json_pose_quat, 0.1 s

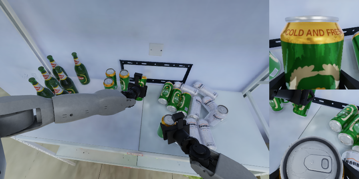R 436 -53 169, 77 39 -51, 45 -89 -1, 66. L 681 111 117, 83 -19 -52, -19 -98 5, 67. Base. Head 8 52. Camera 149 68 767, 61 9 -79, 15 -99 0
{"right": {"position": [0.436, -0.053, 0.169], "rotation": [0.119, -0.844, -0.201, -0.483], "gripper": 0.066}, "left": {"position": [0.681, 0.111, 0.117], "rotation": [0.069, 0.870, -0.069, 0.484], "gripper": 0.067}, "base": [0.000, 0.000, 0.000], "head": [0.140, 0.914]}

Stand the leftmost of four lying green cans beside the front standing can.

{"right": {"gripper": 0.025}, "left": {"position": [0.674, 0.128, 0.118], "rotation": [0.051, 0.835, -0.053, 0.545], "gripper": 0.026}, "head": [0.140, 0.915]}
